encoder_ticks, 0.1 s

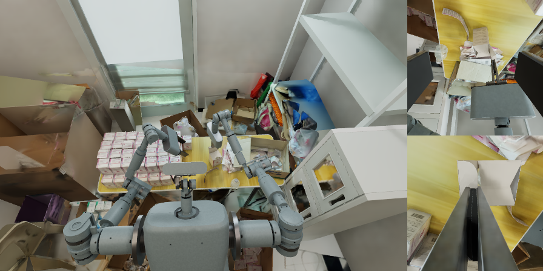R joints 10 92 67 -60 18 111 91, 611 -160 183, 0 -1 -100, -93 -37 0, 0. L joints -14 104 -61 -88 -45 113 -161, 507 29 342, 10 -52 -85, 98 18 1, 82. Camera -117 -45 1415, 55 -3 -83, -5 -100 1
2157,3095,2806,1361,2255,3313,3079,0,1886,3233,1351,1046,1540,3331,213,82

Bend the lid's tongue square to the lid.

2149,3094,2804,1357,2254,3308,3081,0,1886,3233,1351,1046,1540,3331,213,82
